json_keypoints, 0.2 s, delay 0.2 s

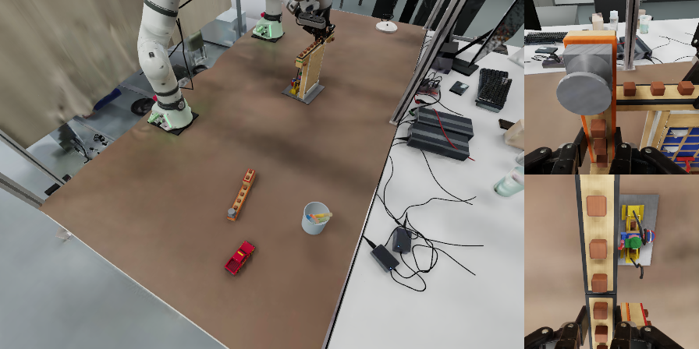R 501 47 281, 3 28 -96, -100 9 0, 31. L 469 165 254, 85 -11 -52, -13 -99 0, 31. Camera 850 -1135 850, -29 50 -82, 87 49 -1
{"right": {"points": [498.1, 13.1, 396.2, 527.0, 44.3, 281.1, 475.9, 49.1, 281.0]}, "left": {"points": [367.7, 178.5, 316.4, 466.0, 139.9, 253.8, 472.5, 190.9, 253.7]}}

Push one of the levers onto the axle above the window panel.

{"right": {"points": [494.5, 14.4, 387.6, 505.7, 46.2, 272.0, 485.5, 47.7, 272.2]}, "left": {"points": [365.0, 178.8, 316.0, 465.3, 155.8, 253.4, 467.8, 175.6, 253.3]}}
